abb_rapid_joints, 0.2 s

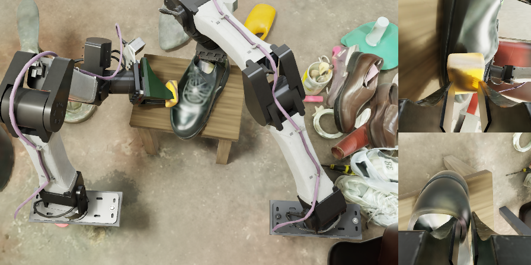R joints 37 143 127 -78 25 52, 379 -48 330, 20 -38 -90, -27 -91 32, 14. L joints -7 110 36 24 62 -38, 279 83 327, 19 -92 -35, -3 -37 93, 30. Camera -115 -15 1292, 30 2 -95, 5 -100 0
T_ROB_R: MoveAbsJ [37.5,142.7,126.9,-78.4,25.2,52.0], vmax, fine, tool0;
T_ROB_R: g_MoveTo 13.6;
T_ROB_L: MoveAbsJ [-7.2,110.0,36.2,24.4,62.5,-38.0], vmax, fine, tool0;
T_ROB_L: g_MoveTo 29.7;

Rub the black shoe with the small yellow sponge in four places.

T_ROB_R: MoveAbsJ [37.7,142.5,126.3,-77.7,24.3,51.1], vmax, fine, tool0;
T_ROB_R: g_MoveTo 0.0;
T_ROB_L: MoveAbsJ [-7.7,111.8,39.9,21.1,66.1,-38.9], vmax, fine, tool0;
T_ROB_L: g_MoveTo 17.9;
